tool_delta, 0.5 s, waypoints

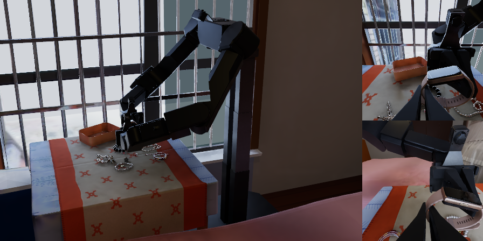R -192 646 1694, 34 1 -94, -94 1 -34, 4. L -246 647 1663, -34 -1 94, 94 -1 34, 5. Base. Camera 795, 0 34 94, 100 0 0

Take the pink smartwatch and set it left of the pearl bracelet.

R502498502501500499520 L499501500499500500495 B500500500
